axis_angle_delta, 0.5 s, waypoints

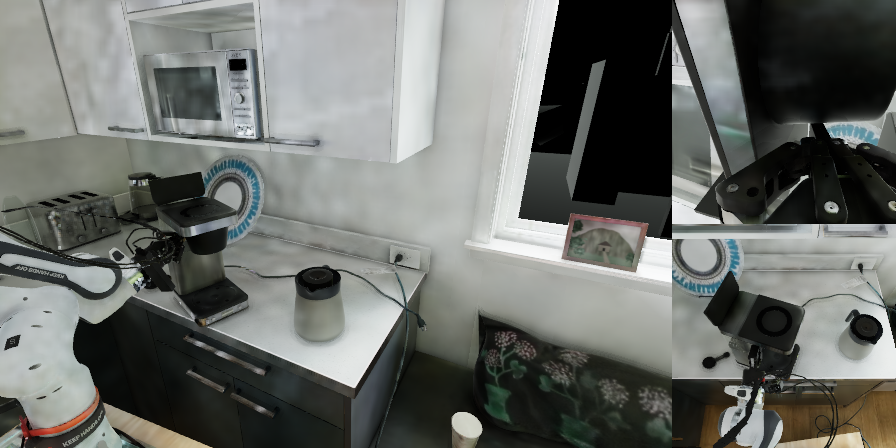R 476 101 269, 92 -20 35, 34 -9 -94, 0. Camera -283 -719 693, 86 36 -37, 38 -93 -1

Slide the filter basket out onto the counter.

position: -0.8 -1.6 0.0; rotation: 0.19 0.12 -0.97 3.4; gripper: 0.0
